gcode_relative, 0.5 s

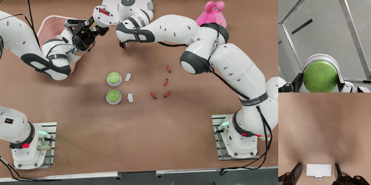R 563 30 9, 4 9 -99, -90 44 0, 64. L 342 105 478, 1 -62 78, -38 72 57, 66. Camera -272 -23 1195, 39 -1 -92, -5 -100 -1

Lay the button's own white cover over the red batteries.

T1 G91 G1 X0.2 Y0.2 Z0.0 A0.0 B0.0 C0.0 S64.1
T2 G91 G1 X0.0 Y0.0 Z0.0 A0.0 B0.0 C0.0 S27.5
